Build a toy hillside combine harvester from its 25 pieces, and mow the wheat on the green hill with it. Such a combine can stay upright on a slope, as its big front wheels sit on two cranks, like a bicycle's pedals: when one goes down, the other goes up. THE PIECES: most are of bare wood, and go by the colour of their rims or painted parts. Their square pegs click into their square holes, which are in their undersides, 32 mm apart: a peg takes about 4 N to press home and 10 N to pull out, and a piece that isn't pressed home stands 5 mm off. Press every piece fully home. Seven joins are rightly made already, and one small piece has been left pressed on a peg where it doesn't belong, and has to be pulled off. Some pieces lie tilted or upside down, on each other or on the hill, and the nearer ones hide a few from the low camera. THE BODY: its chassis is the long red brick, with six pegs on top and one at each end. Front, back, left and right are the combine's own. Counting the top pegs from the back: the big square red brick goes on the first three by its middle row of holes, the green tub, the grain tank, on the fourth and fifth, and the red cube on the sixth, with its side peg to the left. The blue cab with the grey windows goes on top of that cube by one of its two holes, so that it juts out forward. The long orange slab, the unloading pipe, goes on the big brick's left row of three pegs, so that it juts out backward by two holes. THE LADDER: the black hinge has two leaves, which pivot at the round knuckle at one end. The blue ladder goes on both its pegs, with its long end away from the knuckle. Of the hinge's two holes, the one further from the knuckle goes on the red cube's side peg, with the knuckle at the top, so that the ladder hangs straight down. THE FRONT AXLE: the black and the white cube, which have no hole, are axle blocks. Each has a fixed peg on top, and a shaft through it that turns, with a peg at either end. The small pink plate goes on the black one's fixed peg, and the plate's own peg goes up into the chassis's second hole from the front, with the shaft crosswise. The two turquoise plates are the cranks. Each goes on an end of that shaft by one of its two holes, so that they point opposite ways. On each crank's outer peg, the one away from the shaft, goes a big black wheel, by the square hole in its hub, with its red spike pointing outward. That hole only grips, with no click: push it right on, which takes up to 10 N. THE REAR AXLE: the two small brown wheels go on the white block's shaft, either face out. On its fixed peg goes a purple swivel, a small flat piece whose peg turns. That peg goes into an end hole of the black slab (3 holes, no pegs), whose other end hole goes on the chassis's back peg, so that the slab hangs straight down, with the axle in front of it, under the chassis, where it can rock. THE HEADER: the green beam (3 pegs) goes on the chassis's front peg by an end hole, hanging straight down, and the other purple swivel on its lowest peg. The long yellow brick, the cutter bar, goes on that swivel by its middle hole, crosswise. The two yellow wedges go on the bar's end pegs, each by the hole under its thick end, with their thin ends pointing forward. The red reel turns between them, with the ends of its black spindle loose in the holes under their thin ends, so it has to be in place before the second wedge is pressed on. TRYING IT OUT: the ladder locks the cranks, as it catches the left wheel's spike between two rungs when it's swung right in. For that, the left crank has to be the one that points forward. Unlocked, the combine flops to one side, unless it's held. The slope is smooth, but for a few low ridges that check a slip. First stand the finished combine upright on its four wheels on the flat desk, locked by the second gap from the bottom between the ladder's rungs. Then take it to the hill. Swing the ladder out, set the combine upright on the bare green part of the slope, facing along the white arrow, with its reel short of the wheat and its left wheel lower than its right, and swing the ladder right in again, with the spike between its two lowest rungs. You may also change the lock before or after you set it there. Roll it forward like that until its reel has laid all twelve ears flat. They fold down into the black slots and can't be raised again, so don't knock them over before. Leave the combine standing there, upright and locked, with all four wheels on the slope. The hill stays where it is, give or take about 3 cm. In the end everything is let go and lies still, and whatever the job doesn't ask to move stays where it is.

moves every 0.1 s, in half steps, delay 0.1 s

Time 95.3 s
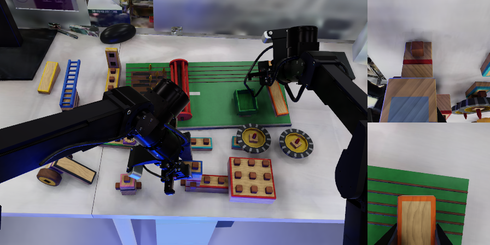C556 R568654401489575566597495522031 L516655327550587498504500600031

R457464388485456485490
R459470382485454485490
R462476378485454487490
R466478378485454489490
